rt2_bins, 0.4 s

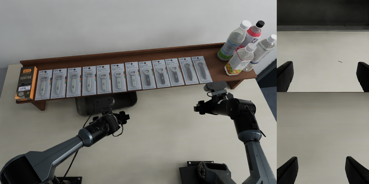R 255 -331 204, 43 2 -90, 3 -100 -1, 66. L 260 89 135, 39 5 -92, 12 -99 0, 84. Camera -3 9 902, 45 -7 -89, -11 -99 2

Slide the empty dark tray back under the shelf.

1 128 128 128 128 128 128 84 128 128 128 128 128 128 38
